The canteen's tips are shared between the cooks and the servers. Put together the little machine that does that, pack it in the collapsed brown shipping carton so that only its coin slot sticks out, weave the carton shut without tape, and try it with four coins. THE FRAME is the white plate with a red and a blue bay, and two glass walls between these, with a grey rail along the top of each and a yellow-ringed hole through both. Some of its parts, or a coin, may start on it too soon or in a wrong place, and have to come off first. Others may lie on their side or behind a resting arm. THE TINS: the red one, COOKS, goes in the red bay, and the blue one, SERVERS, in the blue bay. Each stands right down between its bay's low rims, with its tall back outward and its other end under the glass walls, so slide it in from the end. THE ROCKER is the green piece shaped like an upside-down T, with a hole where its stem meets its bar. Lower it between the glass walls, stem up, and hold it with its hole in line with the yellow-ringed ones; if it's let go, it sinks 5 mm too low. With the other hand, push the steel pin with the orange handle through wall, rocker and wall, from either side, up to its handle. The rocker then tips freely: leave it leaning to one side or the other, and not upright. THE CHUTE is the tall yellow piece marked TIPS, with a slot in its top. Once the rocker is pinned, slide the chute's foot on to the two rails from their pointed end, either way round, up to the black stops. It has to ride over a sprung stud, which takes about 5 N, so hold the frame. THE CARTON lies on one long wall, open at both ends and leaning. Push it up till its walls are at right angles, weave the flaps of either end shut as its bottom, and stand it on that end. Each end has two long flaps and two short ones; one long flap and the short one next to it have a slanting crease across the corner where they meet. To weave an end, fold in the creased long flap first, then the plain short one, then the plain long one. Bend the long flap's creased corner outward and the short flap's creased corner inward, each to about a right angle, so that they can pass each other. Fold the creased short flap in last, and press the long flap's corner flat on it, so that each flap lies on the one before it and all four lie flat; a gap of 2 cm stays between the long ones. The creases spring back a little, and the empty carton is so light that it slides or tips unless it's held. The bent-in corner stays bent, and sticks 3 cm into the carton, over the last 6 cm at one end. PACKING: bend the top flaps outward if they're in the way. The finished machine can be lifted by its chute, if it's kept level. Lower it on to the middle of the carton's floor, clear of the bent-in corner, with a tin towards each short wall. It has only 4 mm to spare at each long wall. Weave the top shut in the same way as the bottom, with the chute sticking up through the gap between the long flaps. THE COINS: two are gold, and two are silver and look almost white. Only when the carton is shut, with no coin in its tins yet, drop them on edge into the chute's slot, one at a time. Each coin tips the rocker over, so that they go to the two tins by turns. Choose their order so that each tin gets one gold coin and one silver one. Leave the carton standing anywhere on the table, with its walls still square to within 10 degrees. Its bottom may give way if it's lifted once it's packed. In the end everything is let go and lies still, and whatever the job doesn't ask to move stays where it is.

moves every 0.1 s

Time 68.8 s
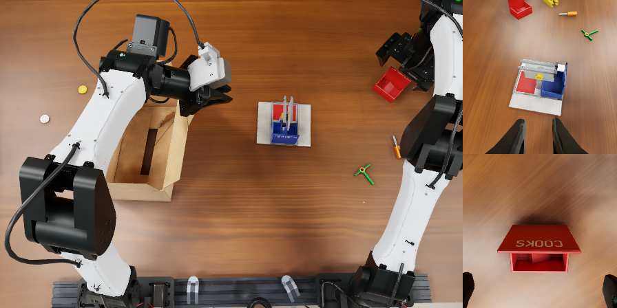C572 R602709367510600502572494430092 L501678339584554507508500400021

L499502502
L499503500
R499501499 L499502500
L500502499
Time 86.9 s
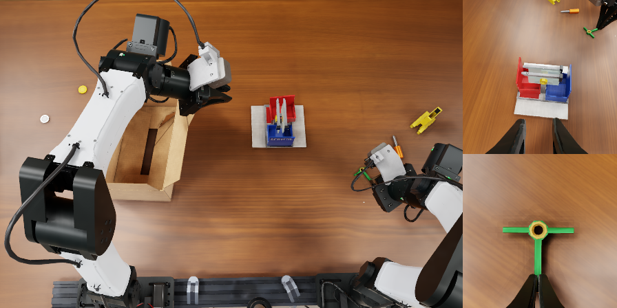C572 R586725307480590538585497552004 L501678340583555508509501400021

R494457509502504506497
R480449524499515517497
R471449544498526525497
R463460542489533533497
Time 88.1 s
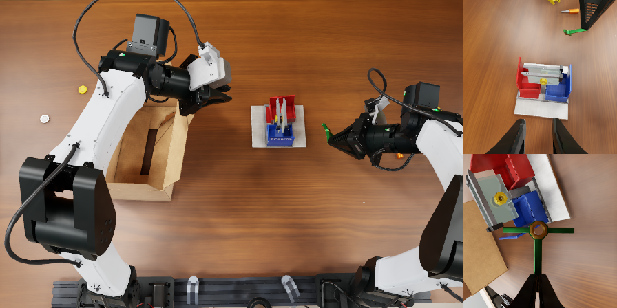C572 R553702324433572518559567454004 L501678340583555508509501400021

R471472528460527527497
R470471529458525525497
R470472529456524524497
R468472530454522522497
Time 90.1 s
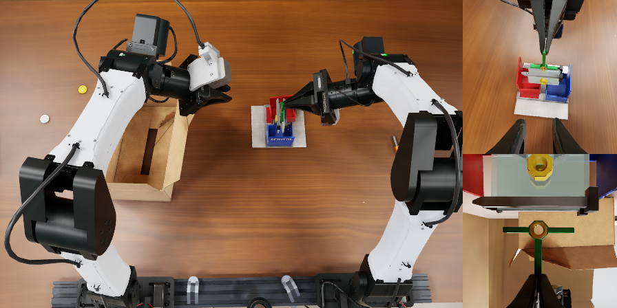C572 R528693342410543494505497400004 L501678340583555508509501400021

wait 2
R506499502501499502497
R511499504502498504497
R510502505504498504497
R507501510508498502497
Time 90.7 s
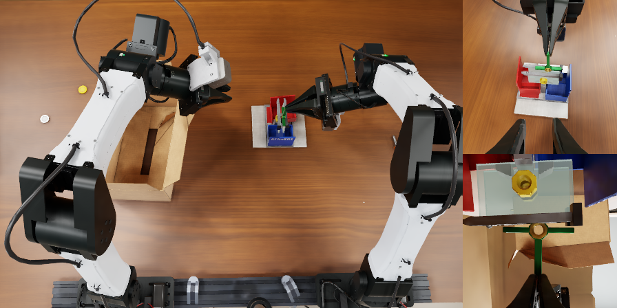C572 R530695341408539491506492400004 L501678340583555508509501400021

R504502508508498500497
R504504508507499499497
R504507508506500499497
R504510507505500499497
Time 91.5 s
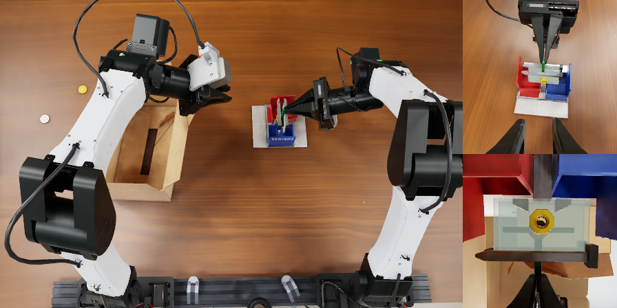C572 R530701342408539492507497400004 L501678340583555508509501400021

R498508498
R499505499
R501501501
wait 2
R501500501501500498520
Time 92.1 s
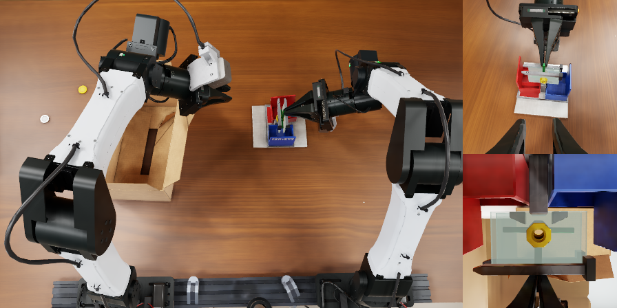C572 R530703342408539492507496400007 L501678340583555508509501400021

R501500501501500499520
R501500501501500499513
hold
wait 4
R508490501502499498500
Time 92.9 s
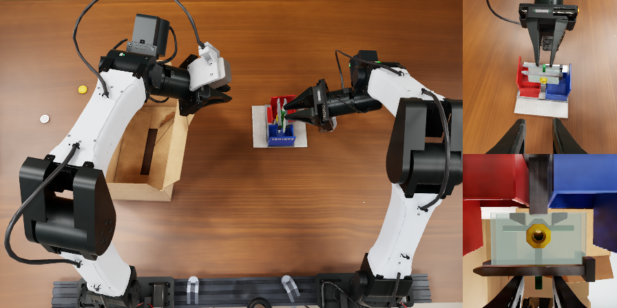C572 R530703342408539492507496400023 L501678340583555508509501400021

R517480502504498496500
R525470505510497495500
R532463510516496495500
R530482512529491489500
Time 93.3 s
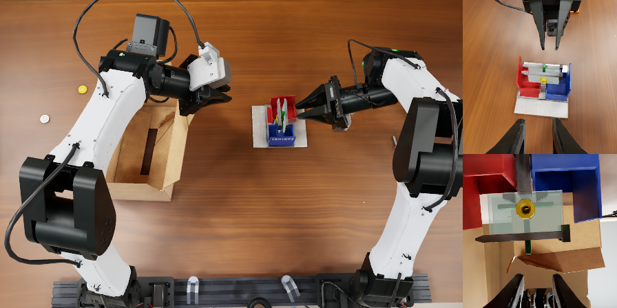C572 R537698341411543489510494401023 L501678340583555508509501400021

R525501516541486483500
R515511513546481479500
R508511508545479478500
R508510505543480478500
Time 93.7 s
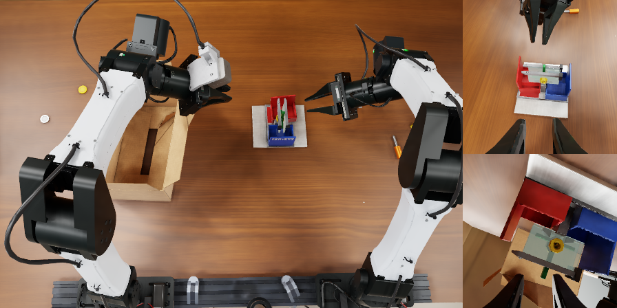C572 R543703346421561499524530408023 L501678340583555508509501400021

R507510505542480478500
R506510505542480478500
R506510505542480478500
R504513505540482479478
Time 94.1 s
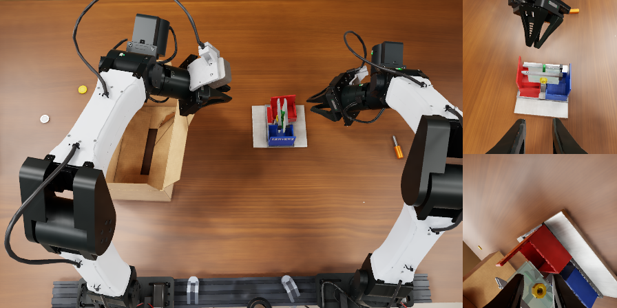C572 R547712350436574520552561440015 L501678340583555508509501400021

R502516505538483481478
R497519499523488488494
R492521494510492495500
R490513495503496498500
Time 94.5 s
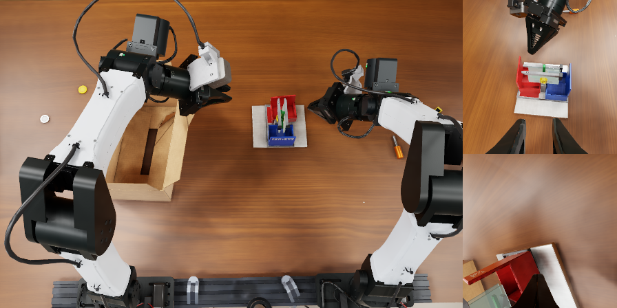C572 R548719352443575534564566462000 L501678340583555508509501400021

R490510495499498498500
R488510494498499498500
R487510495
R485510495
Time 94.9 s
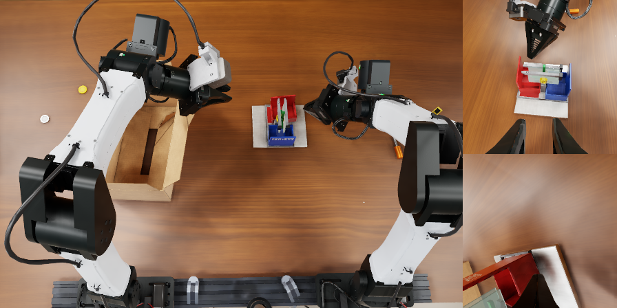C572 R545720352444576534566566463000 L501678340583555508509501400021

R485510495
R485510494497500500500
R485510494497500500500
R486509494498499501500
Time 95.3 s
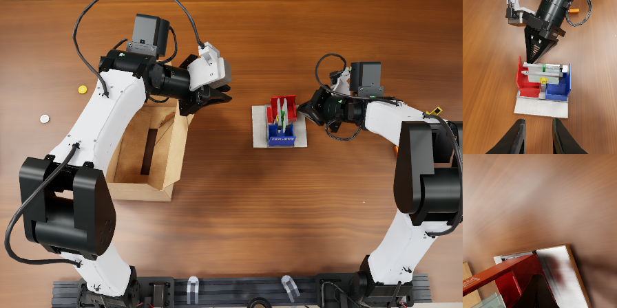C572 R542721352444576534566565463000 L501678340583555508509501400021

R487507495500497502500
R490507494499498502500
R492506494499498502500
R492505493498498502500
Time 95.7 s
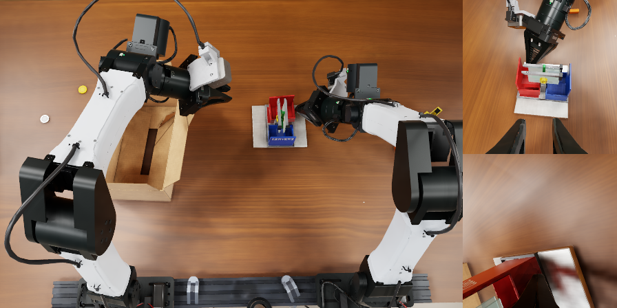C572 R541722352444575534566566463000 L501678340583555508509501400021

R492504494498498502500
R492504494498498502500
R492504494498498502500
R493503495
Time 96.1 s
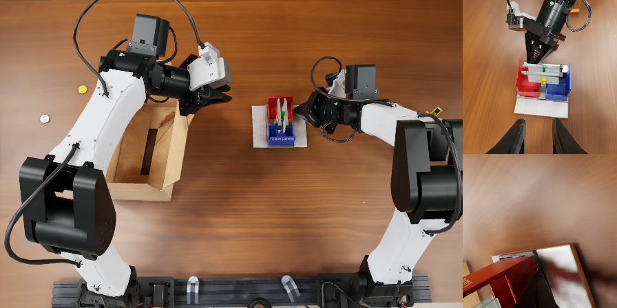C572 R540723351443575533565566463000 L501678340583555508509501400021

R496501497
R498500499
hold
hold
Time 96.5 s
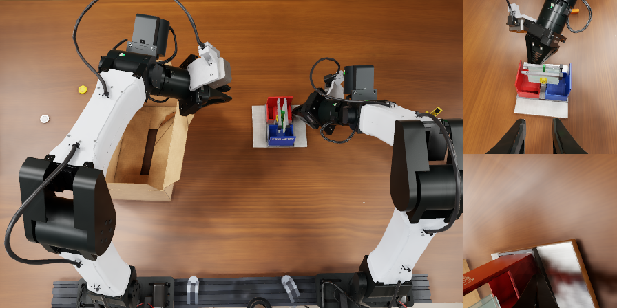C572 R539723351442575532565566463000 L501678340583555508509501400021

R517483502503498501500 L512513499499501501514
R535466505506496501500 L524526498497501503513
R555462497516495497540 L535540497496503503506
R570456497531495492540 L541550496495504504500
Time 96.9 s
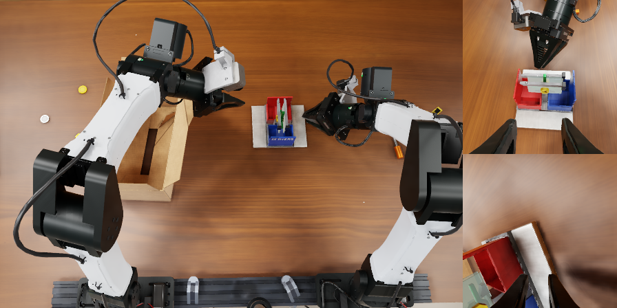C572 R549721347441574531565567463028 L509684340583555506505504400034

R572463478540492483537 L538550497495503504500
R570477462542491477515 L535546497495503503500
R568486454542490468507 L528534500497502501500
R568489453542490461500 L523525502499502500500
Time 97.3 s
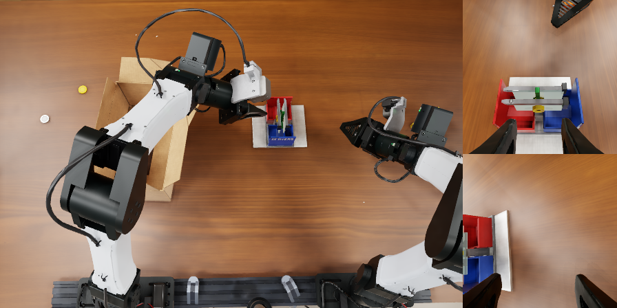C572 R573716334455567559579560492053 L521696340583555501499503400034

R567488453539490455500 L513514502
R567489453535490451500 L507508501
R564491454527492453500 L503504502
R561494456520493457500 L503503502
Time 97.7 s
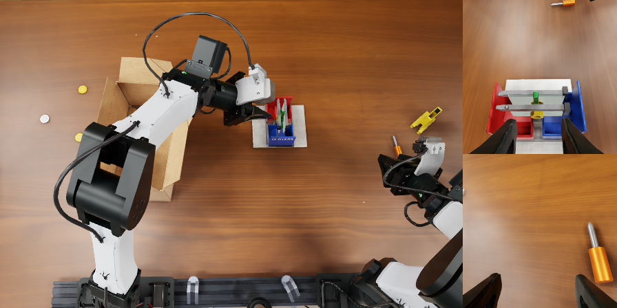C572 R596715318481560578597523507054 L522698340584555500499502400034

R543501476512494467500 L503503502
R526509495506494476500 L502503502
R512508502503495486500 L502502502
R506507499500498494500 L501500502
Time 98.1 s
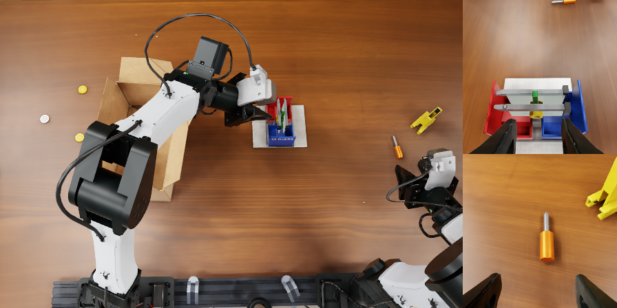C572 R604717316489556582599501513054 L523699340583556500499501400034

R506501498500500496500 L501498502
R506499498500501496500 L501498502
R506499499500501497500 L500498502
R506499499500501497500
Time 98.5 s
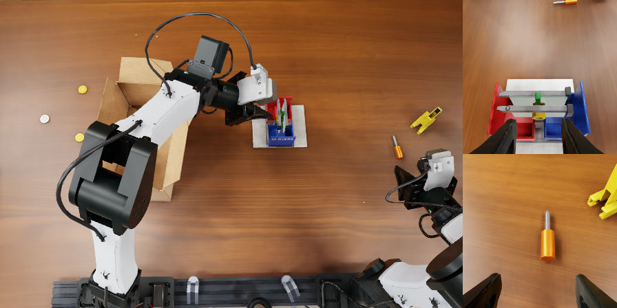C572 R604717316489556582599500514054 L523698341583556500499502400034

R505499499
R505499499
R504498499
R504498500
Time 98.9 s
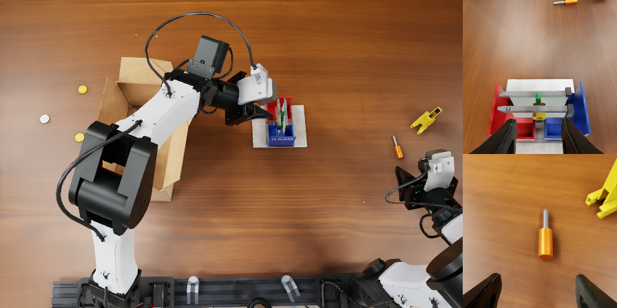C572 R605717315490557582599498514054 L523698341583556500499502400034

R502498500
R502498501
R502497501
R501498501
R501498501
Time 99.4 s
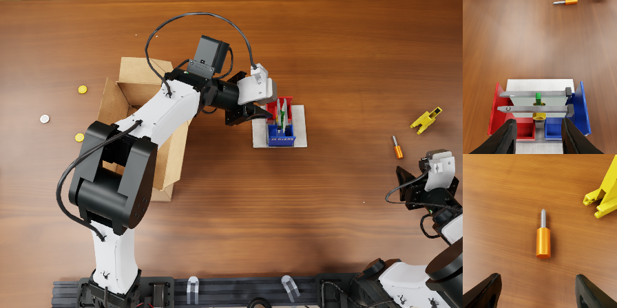C572 R605717315491557582599497513054 L523698341583556500499502400034

hold
hold
R501504518500501501500 L512505503
R501510535500502502500 L523511506500499499500
R497517535499502504500 L526514503
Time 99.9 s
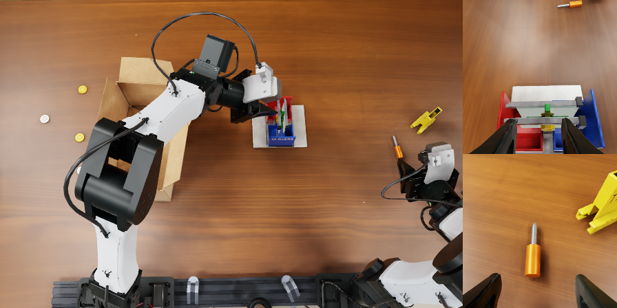C572 R606717322492554584599493513054 L527700342584554501498505400034

R495519527497503506500 L522514498
R495518517497502505500 L515513497497499501500
R495517513497501503500 L511513497
R496513508 L506510497
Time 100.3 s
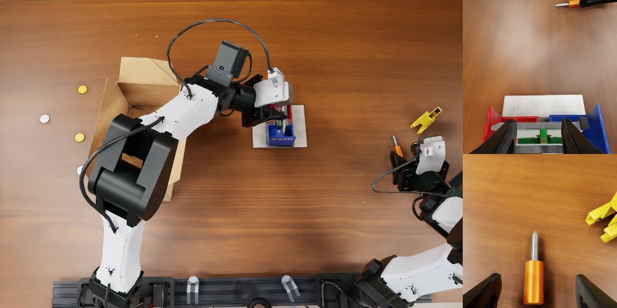C572 R605722326492556583599497512054 L533704342584554500498503400034

R497508506 L503507497
R498504505 L501505496
R498504505 L500505497
R497504505 L500505496
